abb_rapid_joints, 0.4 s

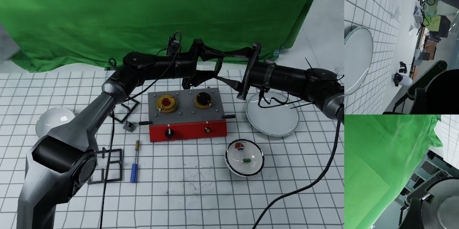R joints 0 116 -83 84 52 31, 495 -116 219, 47 84 -26, -77 25 -58, 58. L joints -23 134 -119 -80 48 -7, 501 -93 221, 28 -93 -23, 22 -17 96, 58. Camera 89 18 676, 49 1 -87, 1 -100 0
T_ROB_R: MoveAbsJ [-0.4,115.8,-83.1,84.4,52.1,30.9], vmax, fine, tool0;
T_ROB_R: g_MoveTo 58.1;
T_ROB_L: MoveAbsJ [-22.9,134.0,-118.7,-79.8,48.2,-6.6], vmax, fine, tool0;
T_ROB_L: g_MoveTo 58.2;

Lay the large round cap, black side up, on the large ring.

T_ROB_R: MoveAbsJ [-0.4,115.8,-83.1,84.4,52.2,30.8], vmax, fine, tool0;
T_ROB_R: g_MoveTo 74.5;
T_ROB_L: MoveAbsJ [-22.9,134.0,-118.8,-79.8,48.3,-6.8], vmax, fine, tool0;
T_ROB_L: g_MoveTo 17.5;
